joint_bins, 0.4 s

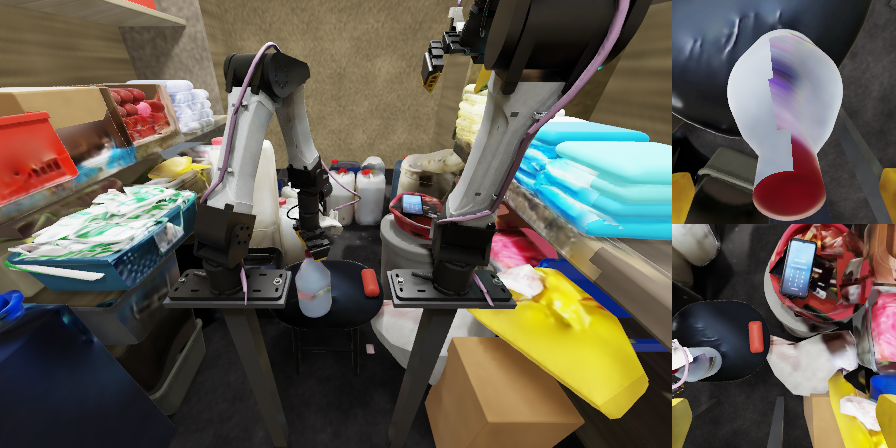R joints -13 76 98 -82 -7 -11, 275 -247 1086, 51 0 -86, -2 -100 -1, 94. L joints -23 124 51 -17 0 38, 269 84 652, -1 1 -100, -88 -48 0, 94. Camera -320 2 1114, 85 1 -53, 1 -100 0

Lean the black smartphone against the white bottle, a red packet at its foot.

128 128 128 128 128 128 255 128 129 128 128 128 129 255
